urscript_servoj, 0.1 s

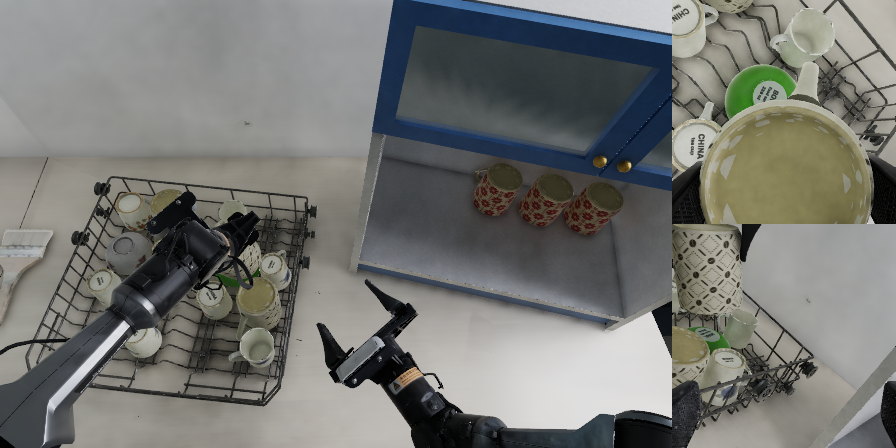R joints 65 84 -16 41 -60 -44, 251 -65 211, 86 50 -12, 49 -75 44, 99. L joints -32 95 -77 19 57 -81, 360 139 220, 47 4 -88, 58 -77 28, 81. Camera 11 -2 871, 52 -7 -85, -6 -100 4
servoj([1.1364, 1.4660, -0.2810, 0.7114, -1.0460, -0.7657]) # right
rq_move(2) # right
servoj([-0.5599, 1.6668, -1.3489, 0.3250, 0.9862, -1.4159]) # left
rq_move(48) # left

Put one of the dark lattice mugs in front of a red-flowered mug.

servoj([1.1339, 1.4790, -0.2854, 0.7046, -1.0300, -0.7658]) # right
rq_move(1) # right
servoj([-0.6709, 1.6723, -1.4101, 0.3528, 0.9759, -1.5251]) # left
rq_move(92) # left
